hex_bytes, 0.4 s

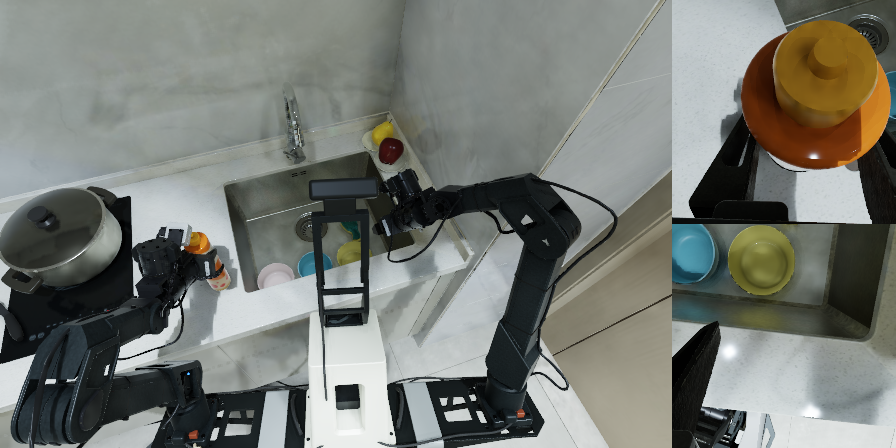R 146 801 521, -19 88 43, 92 0 39, 100. L -313 749 412, 5 57 82, 100 0 -7, 47. Camera 1131, 0 84 54, 100 0 0

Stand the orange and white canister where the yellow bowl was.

8008008008008008000098147FD80480D8327FA243
